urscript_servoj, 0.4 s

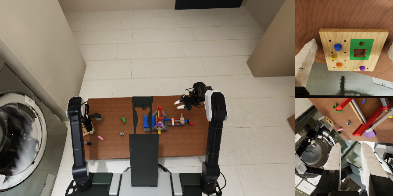R joints 0 100 -86 38 47 43, 401 -207 532, 13 72 -68, -58 -50 -64, 26. L joints 16 124 -73 11 -6 78, 362 430 301, 1 0 -100, -90 -44 -1, 101. Camera -175 -26 1455, 57 1 -82, 0 -100 -2
servoj([0.0059, 1.7371, -1.5015, 0.6588, 0.8205, 0.7503]) # right
rq_move(188) # right
servoj([0.2726, 2.1610, -1.2694, 0.1937, -0.0971, 1.3590]) # left
rq_move(1) # left

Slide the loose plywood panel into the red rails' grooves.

rq_move(187) # right
servoj([0.2691, 2.1857, -1.2950, 0.2009, -0.0950, 1.3630]) # left
rq_move(139) # left
